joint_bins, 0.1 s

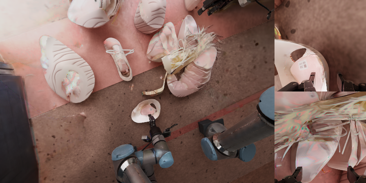R joints 77 -40 49 -83 -71 -17, 770 -290 210, -18 37 -91, 0 93 38, 87. L joints -6 -69 166 -187 -67 -179, 216 101 36, 39 -4 -92, -91 9 -39, 45. Camera 547 210 795, -15 -9 -98, -25 -96 12

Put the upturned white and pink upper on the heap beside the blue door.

128 128 128 128 128 128 253 128 128 128 128 128 128 120
